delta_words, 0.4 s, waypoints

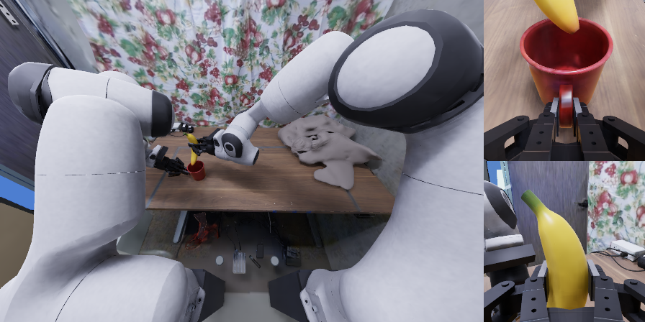R -238 417 531, -90 10 43, 43 1 90, 32. L -318 593 494, 82 57 1, 2 0 -100, 12. Camera 641, 0 72 70, 100 0 0

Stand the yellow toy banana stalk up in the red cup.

R left 3 down 54 near 11 tipleft 1 close 31 L down 2 near 1 tipaway 0 close 11
